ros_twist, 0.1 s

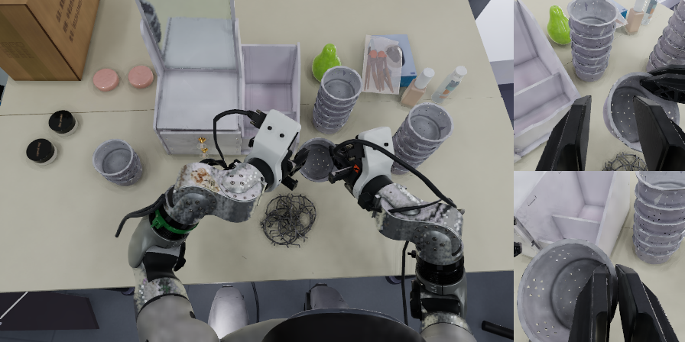R 333 -62 142, 79 43 -44, 40 -90 -17, 6. L 323 6 175, 68 -56 -47, -59 -80 10, 30. Camera 70 62 694, 37 2 -93, 5 -100 0

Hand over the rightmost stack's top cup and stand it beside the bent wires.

right_twist: {linear: {x: 0.000, y: 0.000, z: 0.000}, angular: {x: 0.00, y: 0.00, z: 0.00}}
right_gripper: {position: 0.000}
left_twist: {linear: {x: 0.000, y: 0.000, z: 0.000}, angular: {x: 0.00, y: 0.00, z: 0.00}}
left_gripper: {position: 0.030}
